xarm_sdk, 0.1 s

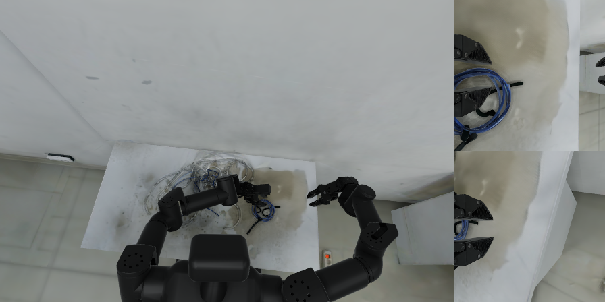R 400 -439 107, -10 33 -94, -96 -29 1, 27. L 399 -210 44, -2 -61 -79, -100 2 0, 37. Camera 69 -16 1363, 41 2 -91, 10 -100 2
right.set_servo_cartesian([399.7, -439.0, 107.4, 179.6, 20.1, -73.5])
right.set_gripper_position(215)
left.set_servo_cartesian([398.8, -209.7, 44.0, 179.7, -37.7, -91.0])
left.set_gripper_position(294)

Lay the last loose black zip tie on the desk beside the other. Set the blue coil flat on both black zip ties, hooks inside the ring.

right.set_servo_cartesian([399.6, -439.1, 107.3, 179.6, 20.1, -73.5])
right.set_gripper_position(221)
left.set_servo_cartesian([401.1, -188.5, 78.8, 180.1, -38.1, -91.4])
left.set_gripper_position(300)
